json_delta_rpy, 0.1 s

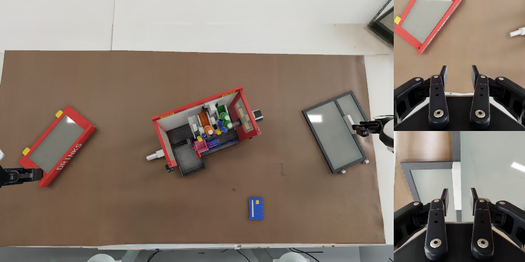R 594 -641 56, 22 9 -97, -35 94 0, 33. L 421 419 341, 0 0 -100, 6 -100 0, 41. Camera 451 20 890, 14 -2 -99, 0 -100 2

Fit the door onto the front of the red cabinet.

{"right": {"position": {"x": 0.9, "y": 0.1, "z": -2.2}, "grip": 0.37}, "left": {"grip": 0.47}}
